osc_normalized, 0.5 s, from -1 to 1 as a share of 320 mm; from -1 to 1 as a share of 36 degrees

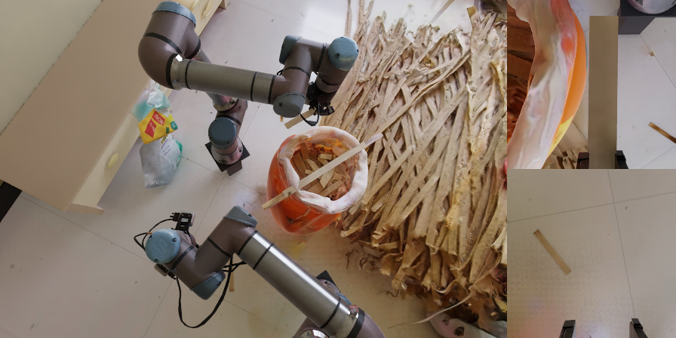R -299 66 572, 0 0 -100, -38 93 0, 46. L 321 239 628, 0 1 -100, 2 100 1, 23. Camera -113 -28 1490, 14 22 -97, 85 -53 0

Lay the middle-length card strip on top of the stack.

[0.000, 0.000, 0.000, 0.000, 0.000, 0.000, -0.05, 0.000, -0.008, -0.003, -0.002, 0.005, 0.001, 1.00]
